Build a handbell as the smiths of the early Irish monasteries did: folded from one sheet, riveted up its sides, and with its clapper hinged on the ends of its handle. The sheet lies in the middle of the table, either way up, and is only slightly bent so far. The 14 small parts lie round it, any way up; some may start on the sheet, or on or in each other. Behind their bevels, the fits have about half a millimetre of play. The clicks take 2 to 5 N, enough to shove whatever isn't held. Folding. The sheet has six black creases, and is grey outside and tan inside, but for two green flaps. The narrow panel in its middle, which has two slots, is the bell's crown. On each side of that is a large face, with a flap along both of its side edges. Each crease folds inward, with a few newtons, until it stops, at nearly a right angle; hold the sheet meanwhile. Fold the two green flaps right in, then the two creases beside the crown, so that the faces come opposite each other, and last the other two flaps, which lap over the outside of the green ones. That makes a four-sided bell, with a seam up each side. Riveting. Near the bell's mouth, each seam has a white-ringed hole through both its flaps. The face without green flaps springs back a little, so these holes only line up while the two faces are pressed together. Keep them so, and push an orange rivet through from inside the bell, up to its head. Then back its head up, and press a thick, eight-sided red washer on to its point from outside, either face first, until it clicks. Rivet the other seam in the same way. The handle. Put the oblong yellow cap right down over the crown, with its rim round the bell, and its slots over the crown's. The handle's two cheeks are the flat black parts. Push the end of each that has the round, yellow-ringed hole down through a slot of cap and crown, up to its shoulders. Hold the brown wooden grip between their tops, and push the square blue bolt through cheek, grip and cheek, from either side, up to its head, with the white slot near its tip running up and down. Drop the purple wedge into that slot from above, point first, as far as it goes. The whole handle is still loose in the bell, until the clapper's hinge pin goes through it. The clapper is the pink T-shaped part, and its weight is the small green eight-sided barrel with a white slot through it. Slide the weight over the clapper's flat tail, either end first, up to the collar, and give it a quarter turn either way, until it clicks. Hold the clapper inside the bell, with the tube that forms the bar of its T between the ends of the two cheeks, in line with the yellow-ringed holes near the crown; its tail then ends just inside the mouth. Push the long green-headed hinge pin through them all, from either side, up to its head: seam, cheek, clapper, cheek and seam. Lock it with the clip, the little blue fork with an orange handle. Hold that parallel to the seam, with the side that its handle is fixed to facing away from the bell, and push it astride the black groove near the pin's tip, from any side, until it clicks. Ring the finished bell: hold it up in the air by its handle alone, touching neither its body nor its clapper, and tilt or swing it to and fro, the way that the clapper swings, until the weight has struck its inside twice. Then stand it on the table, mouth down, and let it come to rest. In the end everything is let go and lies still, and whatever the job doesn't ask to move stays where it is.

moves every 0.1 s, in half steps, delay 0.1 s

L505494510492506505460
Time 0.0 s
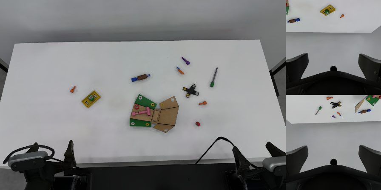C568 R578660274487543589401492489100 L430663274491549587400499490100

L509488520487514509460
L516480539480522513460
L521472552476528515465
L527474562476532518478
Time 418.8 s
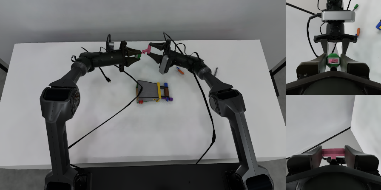C568 R502704391408496539478587456042 L494693375588533533484588456027

R484494488501494503490 L509512513501496506490
R484494488501494503490 L509512513501496506490
R484494488501494503490 L509512513501494503490
R484494488501494503490 L509512513501494503490
R484494488501494503490 L509512513501496506490
R484494488501494503490 L501514510500496504490
R484494488501494503490 L493514507495498504490
R484494488501494503490 L487508499495498504490
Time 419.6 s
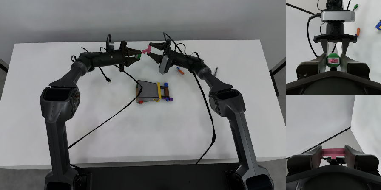C568 R502704391408497539478587456042 L494693375588533533484588455027

R486494489 L483504494
R491494492 L484502492500496504490
R499496497 L485502493500496504490
R503500502 L487504494500496504490
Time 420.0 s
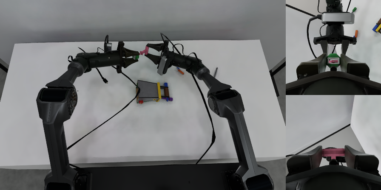C568 R499703389407495536478587455042 L492692372589533532483587454027

R507502507 L492506502500494504490
R511504509 L489506502500494504490
R514506511 L490504501500496504490
R515508514499506497490 L487502499
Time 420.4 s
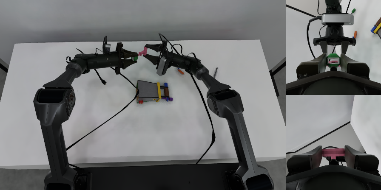C568 R497702387406494533479587456042 L491691370589534532483587454027

R516508515499506497490 L487502499
R518508516499508497490 L489504502
R520508517498508499490 L491504506
R520508517497508498490 L493506507
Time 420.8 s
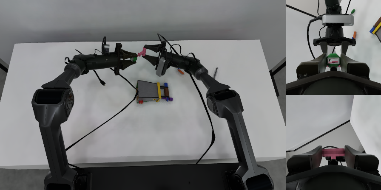C568 R496702386405494532480588456042 L490691369588534532483587454027

R520508517497508498490 L493506507
R518508516497508498490 L493506507
R515506514497506498490 L493504507
R514506511 L495504504
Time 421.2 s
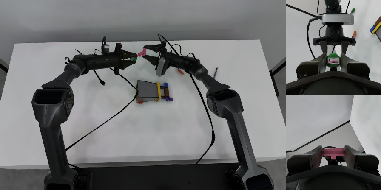C568 R496703387406494532480588456042 L490691370588535532483587454027

R512504510 L496502502
R507502507
R503498502
hold
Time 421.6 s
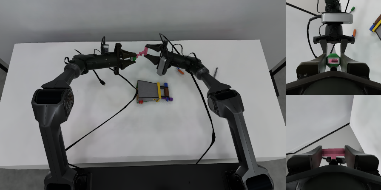C568 R498703388406495535480587456042 L489691370587535533483587454027

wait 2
L497502501501498498490
L497502501
L496504500503496499490
L496504502
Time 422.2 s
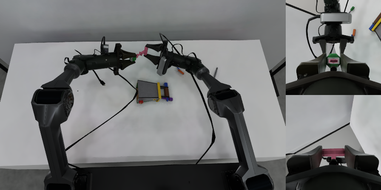C568 R498703388406495535479587456042 L489692370587535533482587454027

L496502502
hold
L503502502
L508504503
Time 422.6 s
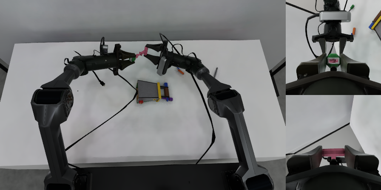C568 R498703388406495535479587456042 L488692370587535535482588455027

L508504505
L510506506
L513506506
L515506507
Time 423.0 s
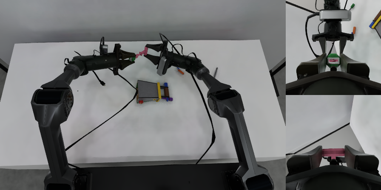C568 R498703388406495535479587456042 L488693371587535535483588455027

L515506507
L513506509
L515506510
L516506512
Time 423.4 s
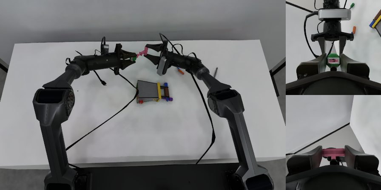C568 R498703388406495535479587456042 L489693372587535535482588455027

L517508514
L521510516
R497500498 L520512517
R492498495 L521514518
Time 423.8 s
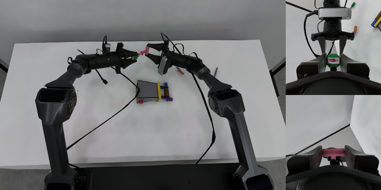C568 R500704390407496537479587456042 L491694374587535535483588456027

R488498492 L521516518
R486496489 L523518520
R483496486503494502490 L519516515
R480494483502492504490 L519516515
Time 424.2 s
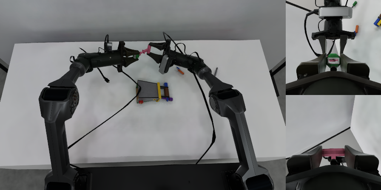C568 R502704391408497539478587456042 L492695376587534535483588456027

R477492480503492502490 L521518516
R479490482503492502490 L521516516
R477490480503492502490 L519520515497496501490
R475488479503490502490 L519526515496494502490
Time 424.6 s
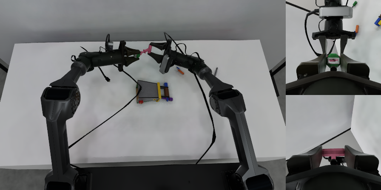C568 R503705392409497540477586455042 L493695377588534534483588456027

R474488478503490502490 L519526515496494502490
R472486477505490503490 L517524514496494502490
R472484477505490503490 L517522511496494502490
R470484476506488502490 L517520511498494503490
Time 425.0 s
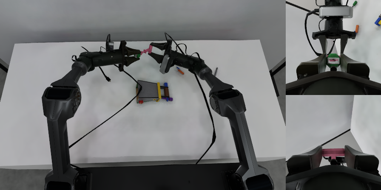C568 R503706392409497541477586455042 L494696377588534534483588455027

R470482476506488502490 L517520511498494503490
R470482476505490503490 L515520510498494503490
R470482476505490503490 L515520510498494503490
R471482474506488502490 L515520510498494503490
R471482474506488502490 L515520510498494503490
R470482476505488503490 L515520510498494503490
R470482476505488503490 L515520510498494503490
R471482474505488503490 L515520510498494503490
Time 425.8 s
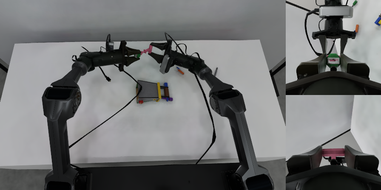C568 R503706393409497541477586455042 L494696377588534534483588455027

R471482474505488503490 L515520510496494502490
R470482473505488503490 L515520510496494502490
R470482473505488503490 L515520510496494502490
R471482474505488503490 L515520510498494503490
R471482474505488503490 L509508504499496502490
R470482473505488503490 L503498495500498500490
R470482473505488503490 L496494488
R470484476503490502490 L490492482
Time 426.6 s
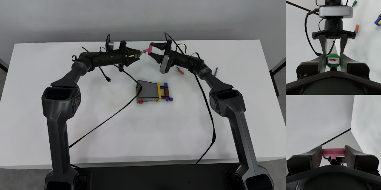C568 R503705392408496540477586455042 L493696376587535534483588455027

R479486482504492500490 L493496488
R486490489 L495494490
R494492494 L498494489
R499496497 L497494491
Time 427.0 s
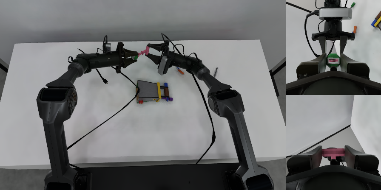C568 R500704389407495536478587455042 L491694374587535534482588455027

L499496494
R506502506 L499498494
R507506507 L499498494
R509508508 L495496492
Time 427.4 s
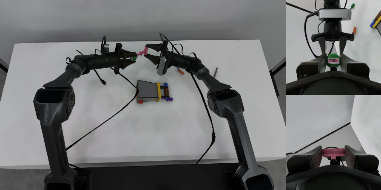C568 R498703388406494534479587456042 L489693372587535535482588456027

R512506510 L495494492
R516508512498506499490 L497494493
R516508515497506498490 L499496497
R518510516497506498490
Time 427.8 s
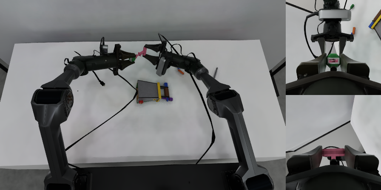C568 R497702387406494533479588457042 L488692370587535535482588455027

R518510516497506498490
R516510515496506500490 L502496501
R516508515496506500490 L502496501
R515508514498506499490
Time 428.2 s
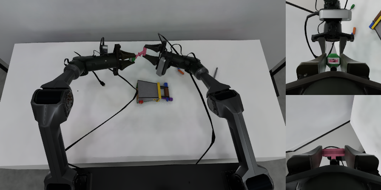C568 R497702387406494532479588456042 L488692370587535535483588455027

R511508512498506499490
R511506512
R511506509
R509504508
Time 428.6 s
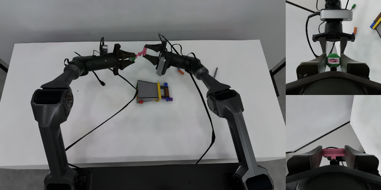C568 R497702387406495533479587456042 L488692371587534536484588455027

R505504503
R502504501
hold
hold
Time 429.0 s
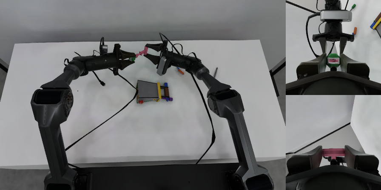C568 R498703388406495534479588457042 L488692371587534536484588455027

hold
hold
hold
hold
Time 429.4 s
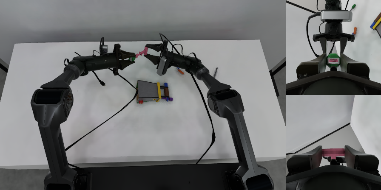C568 R498703388406495535479587456042 L488692371587534536484588455027

hold
L506500499497502501490
L508498498497504501490
L508498498
L504496500
L504496505
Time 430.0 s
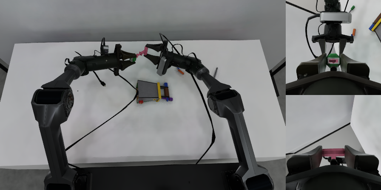C568 R498703388406495535479587456042 L489692370587535534483587453027

L505498508
L505500510
L506504509
L506508509
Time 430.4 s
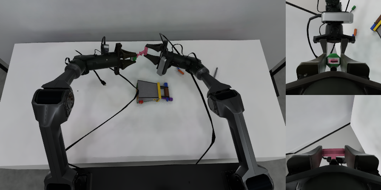C568 R498703388406495535479587456042 L490691371587535534483587454027

L506510509
L507510512
L507510512
L509512515
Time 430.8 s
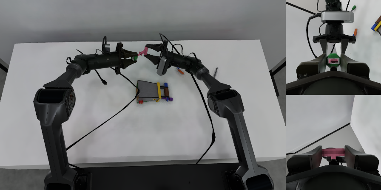C568 R498703388406495535479587456042 L491692372587535534483587454027

L511514516
L513514520
L515516521
R498498496 L516514520
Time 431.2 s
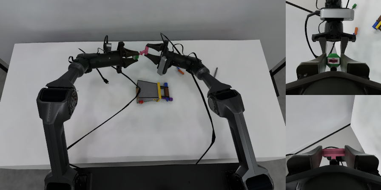C568 R499703389407495536479587456042 L492694374587535534483587454027

R497498498 L514514519
L510510514
R497498498 L510510514
R495496497 L512510515
